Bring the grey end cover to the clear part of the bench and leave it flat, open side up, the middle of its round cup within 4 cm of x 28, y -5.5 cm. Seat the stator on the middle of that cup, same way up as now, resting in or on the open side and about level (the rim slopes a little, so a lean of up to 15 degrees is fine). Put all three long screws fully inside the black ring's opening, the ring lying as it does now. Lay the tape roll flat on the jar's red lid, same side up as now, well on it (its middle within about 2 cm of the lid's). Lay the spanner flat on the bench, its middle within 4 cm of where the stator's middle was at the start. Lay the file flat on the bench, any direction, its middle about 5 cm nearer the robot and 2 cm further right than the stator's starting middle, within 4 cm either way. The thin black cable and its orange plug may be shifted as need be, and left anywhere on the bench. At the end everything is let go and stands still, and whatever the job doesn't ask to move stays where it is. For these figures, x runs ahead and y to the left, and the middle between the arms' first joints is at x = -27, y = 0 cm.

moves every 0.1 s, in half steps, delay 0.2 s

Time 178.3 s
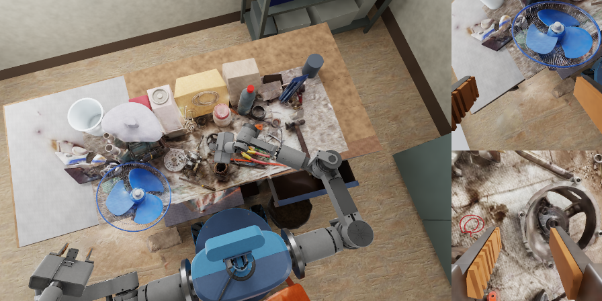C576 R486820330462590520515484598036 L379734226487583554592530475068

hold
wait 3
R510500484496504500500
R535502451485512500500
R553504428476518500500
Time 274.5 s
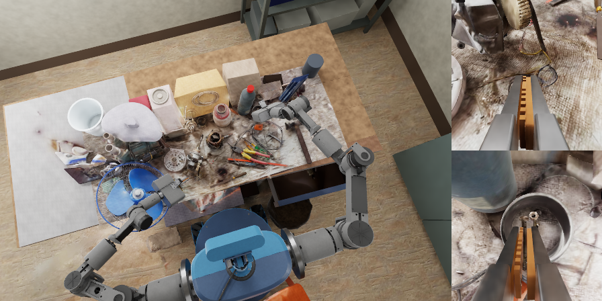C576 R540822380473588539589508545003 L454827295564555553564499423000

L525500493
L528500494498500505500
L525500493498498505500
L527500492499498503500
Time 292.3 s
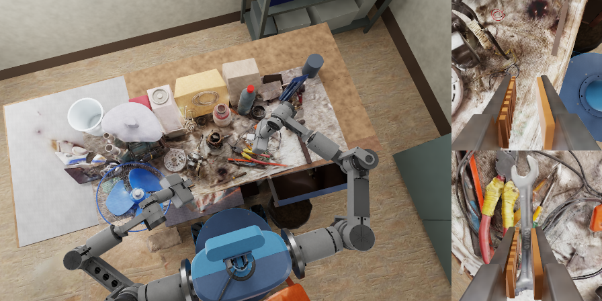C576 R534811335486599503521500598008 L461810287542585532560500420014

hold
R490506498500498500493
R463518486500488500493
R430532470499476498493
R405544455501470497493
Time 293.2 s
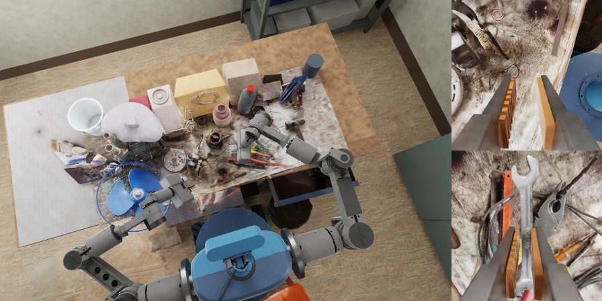C576 R512822324487599499495500600008 L461810287542585532560500420014

R425532426498474501493
R454518453499484503493
R483506481
hold
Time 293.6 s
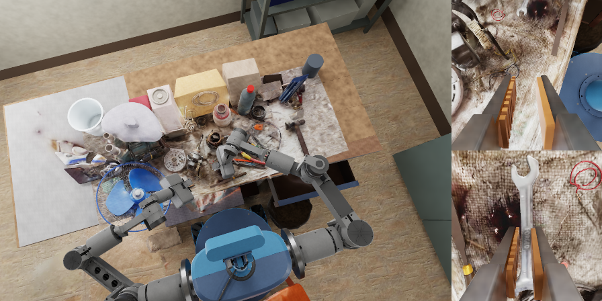C576 R493830308487599496473500596008 L461810287542585532560500420014

hold
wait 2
R500512500
R500524500
R500524500
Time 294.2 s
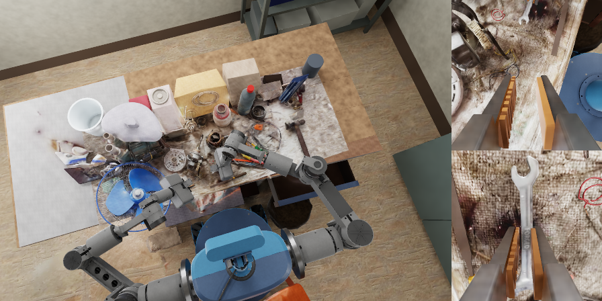C576 R492831307486599496472500596008 L461810287542585532560500420014

R500516500
R500510500
R500506500500500500514
R499502498500500500513
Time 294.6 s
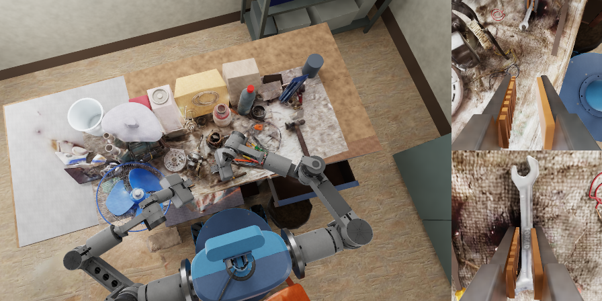C576 R492835307486599496472500596008 L461810287542585532560500420014

R500500500500500500505
hold
hold
hold
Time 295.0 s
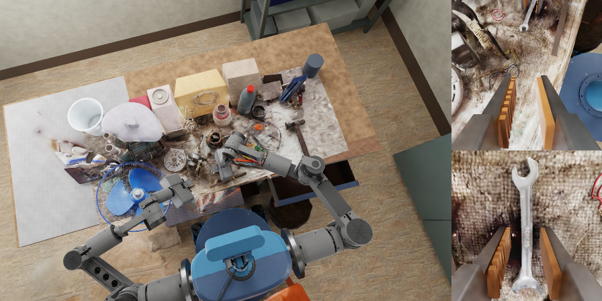C576 R492835307486599496472500596021 L461810287542585532560500420014

R499486498
R500470500
R518454505500504504500
R536444508498508510500
R543440513496510511500
R543440513498510510500
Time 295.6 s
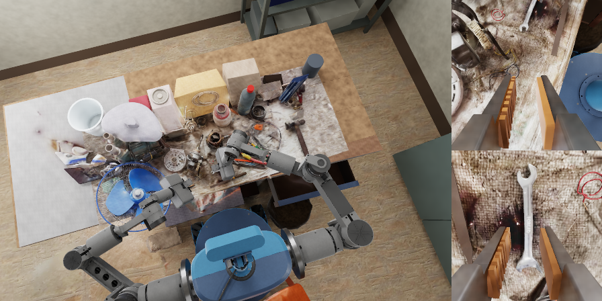C576 R496827307483598495474500597021 L461810287542585532560500420014

R543438513499510512500
R541438512497510512500
R524466509499506507500
R507492506
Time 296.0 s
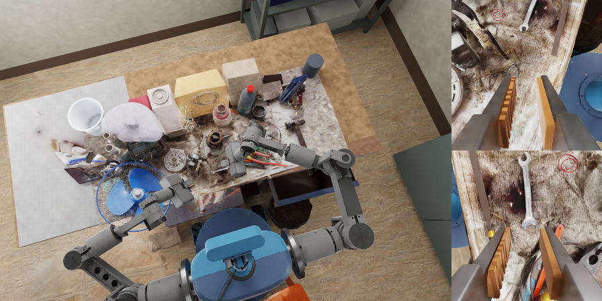C576 R505813310474596495481500598020 L461810287542585532560500420014

hold
hold
hold
hold
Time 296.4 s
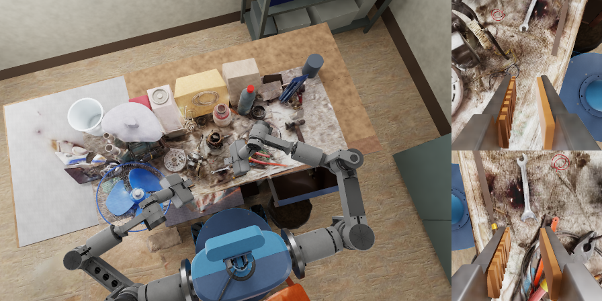C576 R505812310473596495482500598020 L461810287542585532560500420014

hold
hold
hold
hold
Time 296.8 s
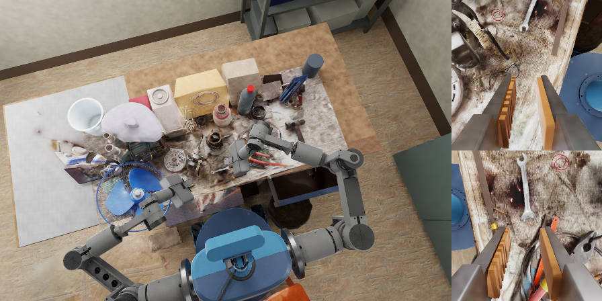C576 R505812310473596495482500598020 L461810287542585532560500420014

hold
hold
hold
hold
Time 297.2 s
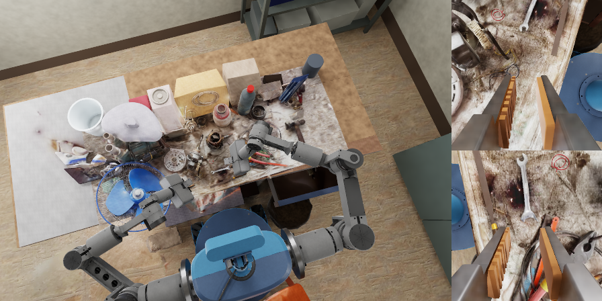C576 R505812310473596495482500598020 L461810287542585532560500420014

hold
hold
hold
hold
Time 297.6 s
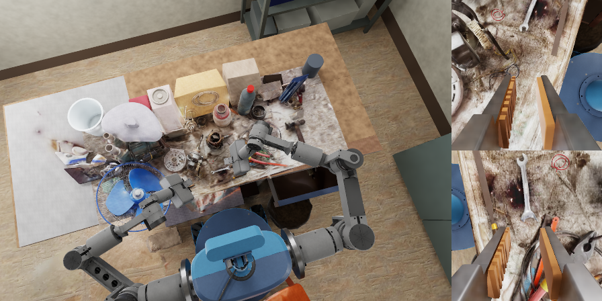C576 R505812310473596495482500598020 L461810287542585532560500420014

done
